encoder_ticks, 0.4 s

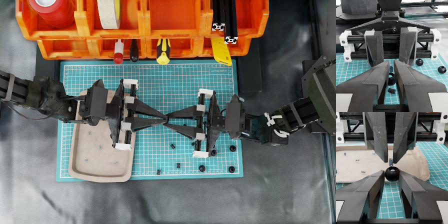R joints 21 33 51 29 -84 -2, -60 -34 72, 13 99 -1, 99 -13 -1, 14. L joints -7 28 45 -1 -71 1, -59 -16 97, -12 -99 -2, -99 12 0, 2. Camera -176 -5 800, 18 -4 -98, -3 -100 3
2286,2425,2629,2378,1089,2023,14,1966,2362,2558,2039,1245,2055,2

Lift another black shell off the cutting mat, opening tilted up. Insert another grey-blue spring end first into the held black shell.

2287,2425,2629,2378,1089,2023,0,1970,2376,2556,2041,1232,2054,0
